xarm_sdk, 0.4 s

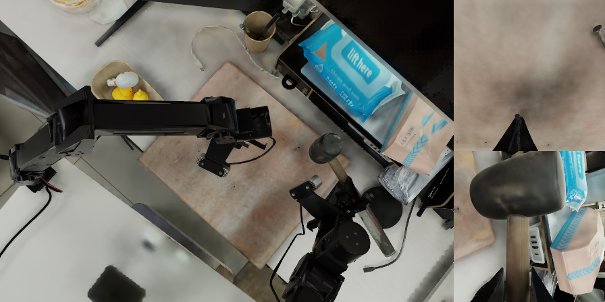R 407 -253 142, 83 23 -51, 55 -21 80, 20. L 369 9 32, 21 4 -98, -19 98 0, 1. Camera 180 -122 1022, 14 11 -98, 64 -77 0
right.set_servo_cartesian([406.7, -253.0, 141.7, 122.3, -17.9, 94.8])
right.set_gripper_position(198)
left.set_servo_cartesian([368.7, 8.6, 31.7, 179.9, 12.4, -168.8])
left.set_gripper_position(6)

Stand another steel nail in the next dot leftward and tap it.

right.set_servo_cartesian([407.2, -252.1, 143.3, 122.2, -17.9, 95.1])
right.set_gripper_position(0)
left.set_servo_cartesian([368.0, 7.3, 51.7, 182.8, 13.5, -164.1])
left.set_gripper_position(0)
